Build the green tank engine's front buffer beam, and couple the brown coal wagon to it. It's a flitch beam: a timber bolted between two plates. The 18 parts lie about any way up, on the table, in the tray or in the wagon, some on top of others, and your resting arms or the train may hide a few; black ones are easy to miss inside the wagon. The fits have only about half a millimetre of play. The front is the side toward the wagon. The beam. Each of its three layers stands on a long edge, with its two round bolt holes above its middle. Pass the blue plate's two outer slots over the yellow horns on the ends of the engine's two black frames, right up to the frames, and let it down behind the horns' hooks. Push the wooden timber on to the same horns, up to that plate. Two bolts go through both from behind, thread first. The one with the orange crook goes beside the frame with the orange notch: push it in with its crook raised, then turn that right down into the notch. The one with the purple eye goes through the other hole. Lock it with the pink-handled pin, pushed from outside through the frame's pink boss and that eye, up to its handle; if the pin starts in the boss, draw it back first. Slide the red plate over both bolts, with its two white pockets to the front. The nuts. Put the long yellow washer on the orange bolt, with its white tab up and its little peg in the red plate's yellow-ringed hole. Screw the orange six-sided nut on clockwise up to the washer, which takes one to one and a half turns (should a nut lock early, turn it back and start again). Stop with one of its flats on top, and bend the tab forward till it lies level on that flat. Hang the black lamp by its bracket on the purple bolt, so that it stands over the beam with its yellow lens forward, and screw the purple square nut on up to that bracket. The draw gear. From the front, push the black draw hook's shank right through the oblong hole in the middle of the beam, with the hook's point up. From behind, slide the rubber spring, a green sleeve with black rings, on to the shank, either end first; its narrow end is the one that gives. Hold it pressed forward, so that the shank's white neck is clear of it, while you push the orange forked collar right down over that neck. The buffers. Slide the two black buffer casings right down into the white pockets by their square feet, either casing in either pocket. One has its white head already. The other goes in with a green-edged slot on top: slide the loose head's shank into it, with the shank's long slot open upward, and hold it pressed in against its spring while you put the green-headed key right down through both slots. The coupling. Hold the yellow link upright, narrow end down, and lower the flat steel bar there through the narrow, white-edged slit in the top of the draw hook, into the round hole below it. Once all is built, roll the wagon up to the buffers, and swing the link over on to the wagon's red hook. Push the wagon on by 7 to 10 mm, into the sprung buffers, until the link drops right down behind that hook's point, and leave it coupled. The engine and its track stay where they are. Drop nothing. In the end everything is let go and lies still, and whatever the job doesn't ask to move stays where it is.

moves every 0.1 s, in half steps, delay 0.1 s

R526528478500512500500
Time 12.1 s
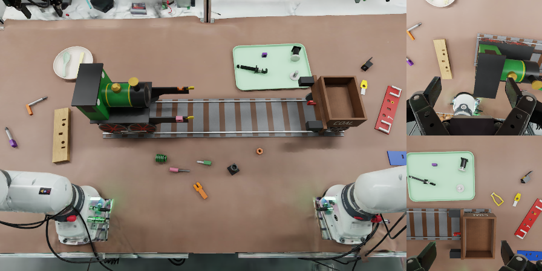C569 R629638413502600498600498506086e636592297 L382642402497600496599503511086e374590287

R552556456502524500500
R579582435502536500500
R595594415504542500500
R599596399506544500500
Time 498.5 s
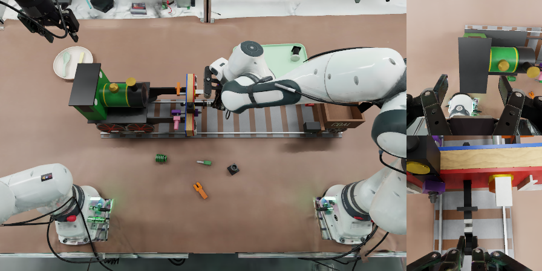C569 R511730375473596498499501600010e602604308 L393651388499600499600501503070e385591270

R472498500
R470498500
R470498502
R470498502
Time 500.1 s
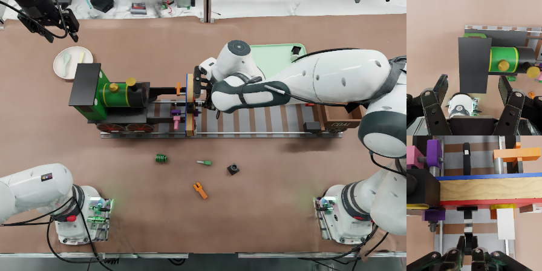C569 R502730374473596498499502600010e598607310 L393651388499600499600501503070e385591270

hold
hold
hold
R500500500500500500530
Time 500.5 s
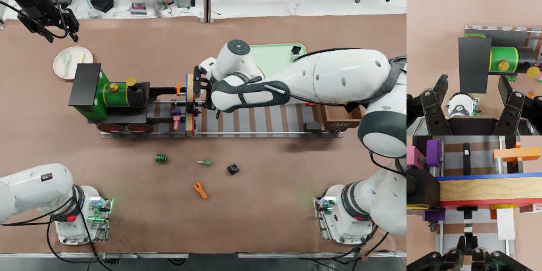C569 R502730374474596497499502600010e598607310 L393651388499600499600501503070e385591270

R500500500500500500530
R500500500500500500530
R500500500502498500521
R500500500502498500509
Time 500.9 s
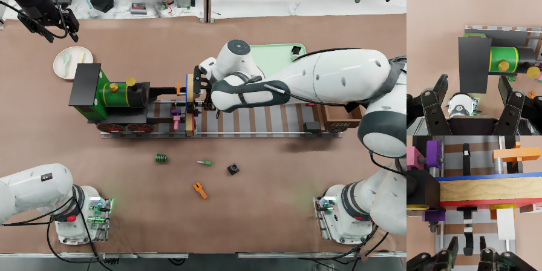C569 R502730374474596497499503600035e598607310 L393651388499600499600501503070e385591270

hold
hold
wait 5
R508480500
R514458500
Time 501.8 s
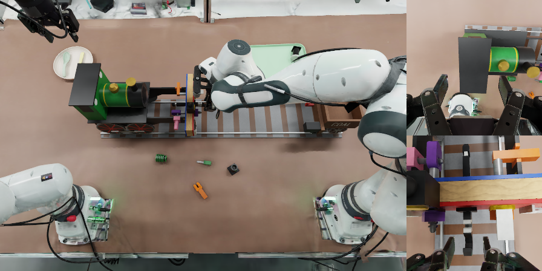C569 R501730375473596497499502600040e598607310 L393651388499600499600501503070e385591270

R522436498
R532416492
R546406476498502498500
R558404461496506498500
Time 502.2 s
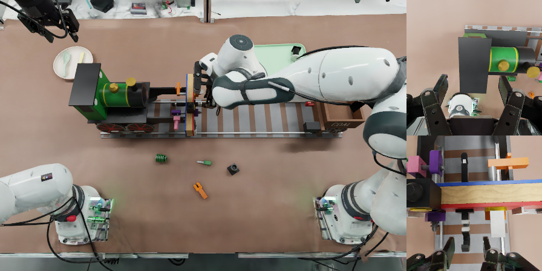C569 R501723376472596498499502600040e600605308 L393651388499600499600501503070e385591270

R565412441490528500500
R567418425484550502500
R557430415476574506500
R545438410472588510500
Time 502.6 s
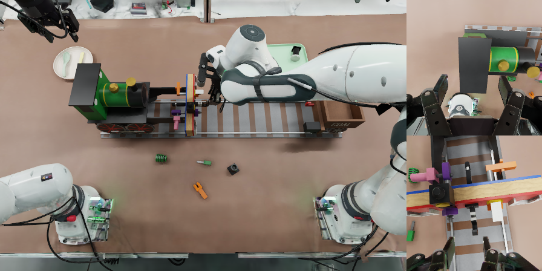C569 R505712373470595498508504600040e607600303 L393651388499600499600501503070e385591270

R531448410468596514520
R523456414466600514520
R515466416462602516520
R507470416460602516509
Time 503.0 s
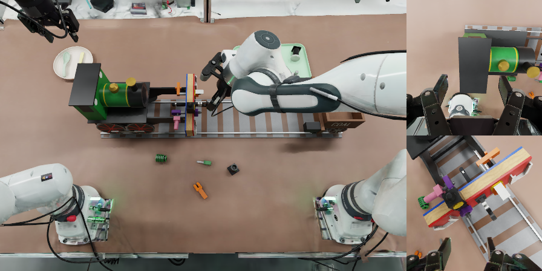C569 R507704361463593499554522581055e616594295 L393651388499600499600501503070e385591270

R497476416458600516500
R491480414456600516500
R485488414454598518500
R481492416454598518500
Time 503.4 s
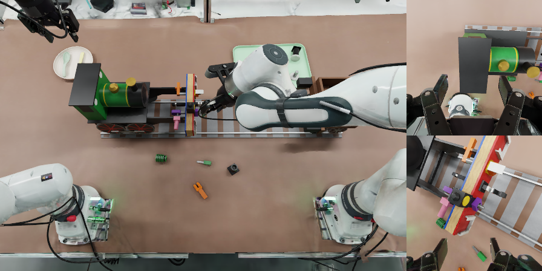C569 R504701352456590501580539545060e619593291 L393651388499600499600501503070e385591270

R477502420452596518500
R475506422450594518500
R469514426446592520500
R465524432444592519500
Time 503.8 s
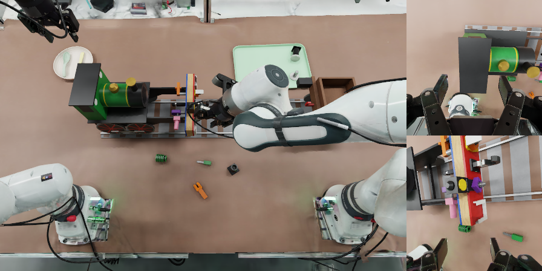C569 R497702340448585503584552486060e619592288 L393651388499600499600501503070e385591270

R457538438442590519500
R451550444442590517500
R448558452444582515500
R442558459446576516500
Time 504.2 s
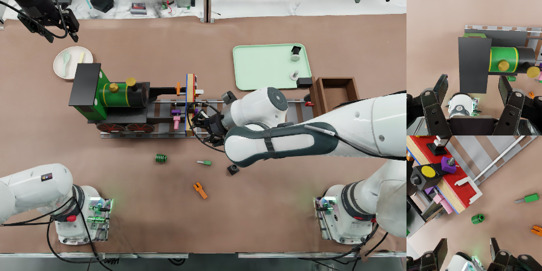C569 R492706330440580504561549438060e614594287 L393651388499600499600501503070e385591270

R440554471450566516500
R438550479456560516500
R442544487462548514500
R446542496468540512500
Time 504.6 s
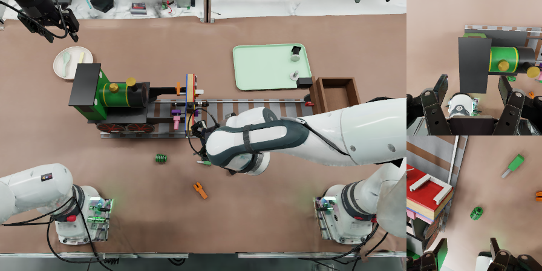C569 R486715324436577506532533411060e605597289 L393651388499600499600501503070e385591270

R448542502470536512500
R450542502472536512500
R444554501472536512500
R438566499472534512500
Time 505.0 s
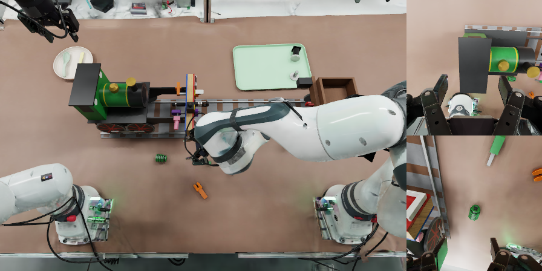C569 R481722322433574506511518402060e596603293 L393651388499600499600501503070e385591270

R434578499476528510500
R434586501480524508500
R438590507488516506500
R440590511494510504500
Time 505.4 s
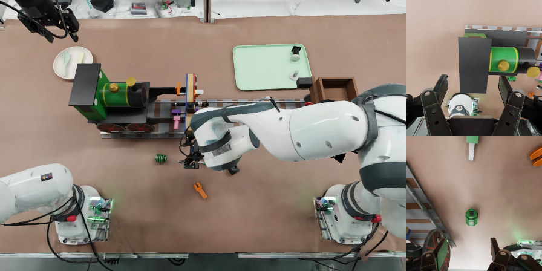C569 R475732321431572506497506400060e587609293 L393651388499600499600501503070e385591270

R442584515498504504500
R440578515
R438566515
R436556513
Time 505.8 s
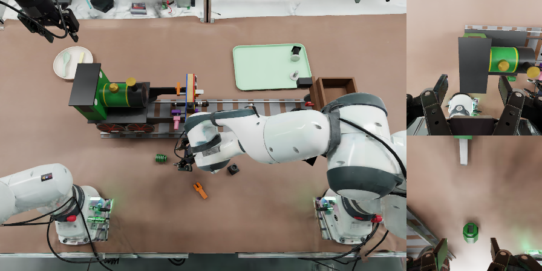C569 R467747322431572506494503400060e577620294 L393651388499600499600501503070e385591270

R450534510e462550492
R464516508e476530490
R478502504
R486490502
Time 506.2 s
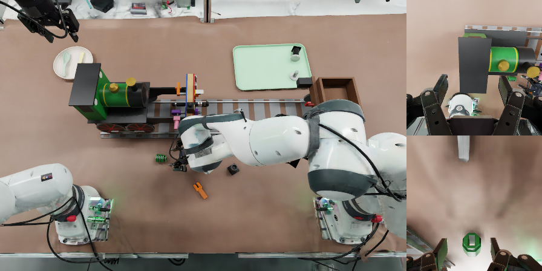C569 R462754324431572507494504400060e571627294 L393651388499600499600501503070e385591270

R490488502
R492488504
R492490504
R492490502
R494490502
R494492502
R494492502
R494492502
R494492502
R494492502
R494492500
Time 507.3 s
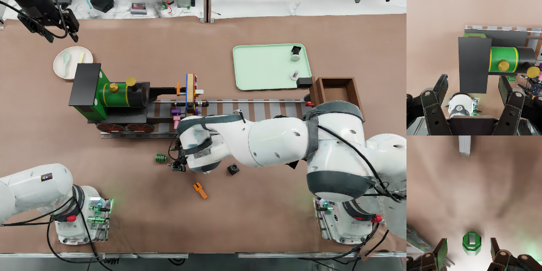C569 R461754324431572507494504400060e571627294 L393651388499600499600501503070e385591270

R496492498
R498494498
R498496498
hold
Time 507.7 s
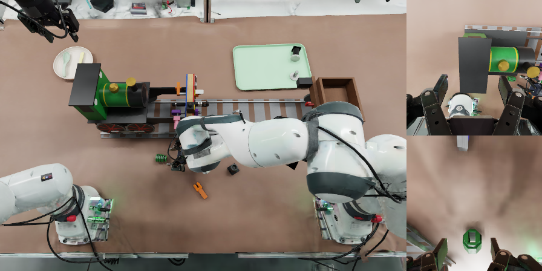C569 R460753324430571507493504400060e571627293 L393651388499600499600501503070e385591270

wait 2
R516480498 L532468500500514500490
R534462496 L562434503500528500490
R548438492500500500460 L602430497500548500490
R562416487500500500460 L628438491498564500500
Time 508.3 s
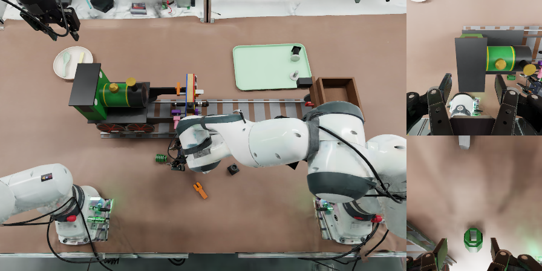C569 R460753324430571507493504400060e571627293 L395649389499600500600501500060e385591270

R570398483500498500460 L636476477498572500500
R576390481500498498460 L634508465496574500500
R582390483508488498472 L620540451496572500500
R584394485516480498484 L613558443496568500500
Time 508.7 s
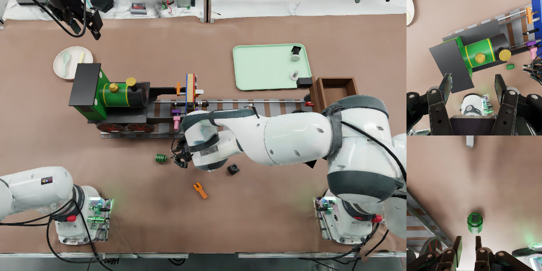C569 R466740324430571508493505400014e579617292 L418643385499600501593502464060e385591271

R588400493526470498500 L599578435498564498500
R592406499534462496500 L591594427498562498500
R596410507548448496500 L577604419500558496500
R600414511558440497500 L565608413502554496500
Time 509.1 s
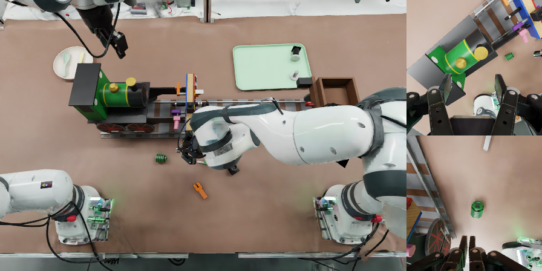C569 R474726324429570508505517402004e590606290 L435653377498600499577501436060e385591270

R602418517566432499496 L551610408504550496500
R604422523568428499514 L541612404504548498500
R604428529572424501500 L531614404504546498500
R604434533574424501500 L525616404506544498500
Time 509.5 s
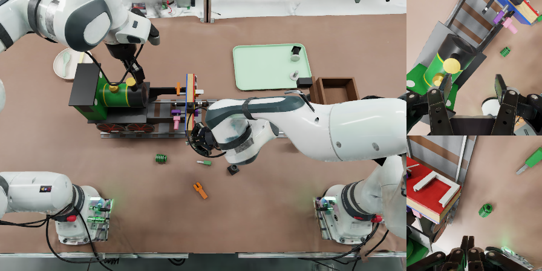C569 R485716328428569508535546418006e602599288 L446670366498600498558499418060e385591265

R604442537578422501493 L519620406506542498500
R604446541580420501486 L513620408506542496500
R602456545582418501486 L507622410504540496500
R600462549584418501500 L503622414504540496500
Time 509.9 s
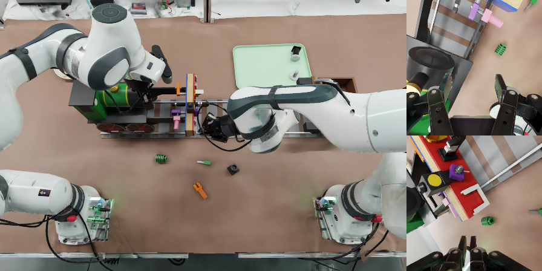C569 R497708336426567507559569459005e614594288 L452688353498600498539499408060e384592260

R596472551586420503500 L499624416504538498500
R590478553588420503500 L497624418504536498500
R582486555588420503500 L495626422504534496500
R575494557588422503496 L493630426502534496500
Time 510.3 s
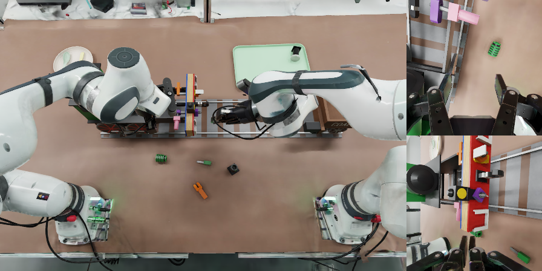C569 R507706345424564506565576508004e623591288 L453704342497600499523500403060e383592258

R567502557590422503514 L491636430502532496500
R559508557590424503500 L491640432500530496500
R550516554592424503500 L493636438498528496500
R539526556592426501493 L493630444496524498500
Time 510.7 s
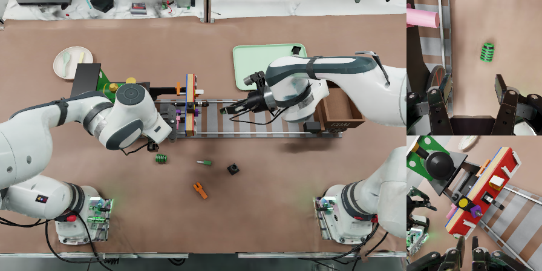C569 R517706357421561505548557567015e626591290 L453725331498600502505502400060e384592262

R527542558592426501486 L492616456496520498500
R515556562592428501486 L490606464496518500500
R495570566578440499500 L490584480498512500500
R477580572564452499500 L490568490
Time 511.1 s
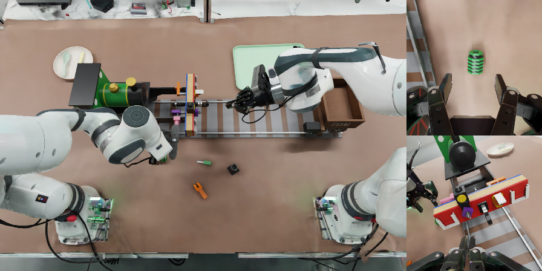C569 R521709364418558503521525595004e625592293 L454740324499600502495501400060e388591273

R455582564542470498500 L490554496
R441580555524482500500 L488548498
R438570539514490500496 L488534498
R436560527510494502514 L490522496
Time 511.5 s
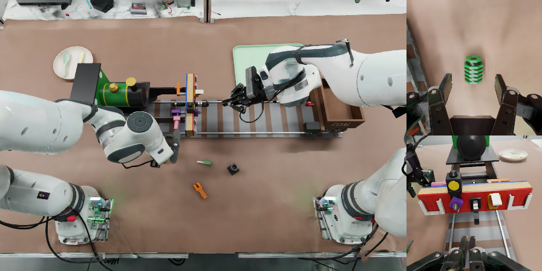C569 R517721372418558501502501600004e612597301 L454749324499600501492501400060e391592288

R452538518508496502500 L490512498
R468520510506498502500 L490504502
R484506508506498502493 L490502504
R492496506506500504486 L490502504
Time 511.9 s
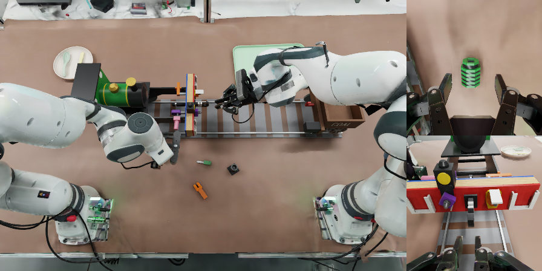C569 R511727374419558500500500600018e604602305 L454751323499600500492499400060e392593292

R494496504506500504486 L490502504
R496496504506500504500 L490502504
R496498502506498502500 L490502504
R496498502506498502500 L490502504
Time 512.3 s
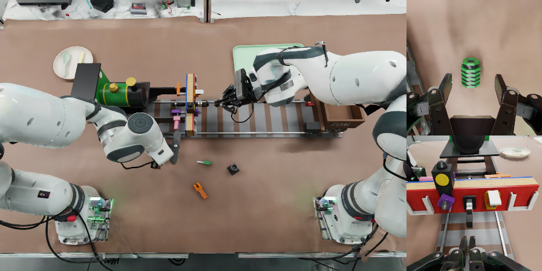C569 R511727374419558501501500600004e604602306 L454751323499600500492500400060e392593292

R496498502506498502500 L490502504
R496498502506498502496 L490502504
R496498502506498502514 L490502502
R496498502506498502500 L490502500
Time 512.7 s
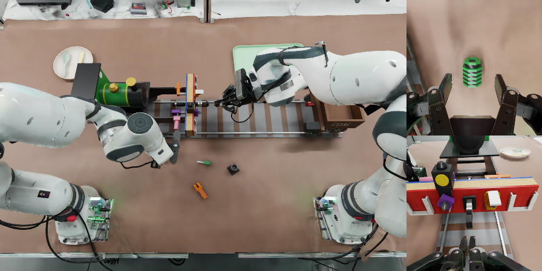C569 R511727375418558501501500600002e604602306 L453751323499600500492500400060e392593292

L492502498
R498500502504500502493 L494500498
R500500502502500502486 L496500500
R504502502502500500486
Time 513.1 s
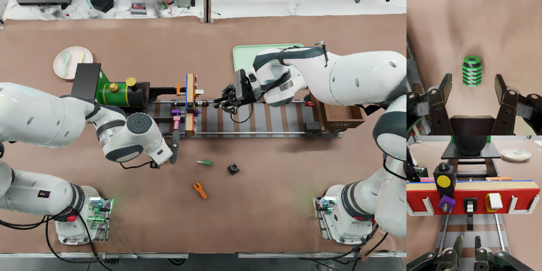C569 R510727374418557501500497600012e604602306 L453751323499600500492500400060e391593292

R504502504
R504502504
R504502504
R504502504
R504502504
R504502504
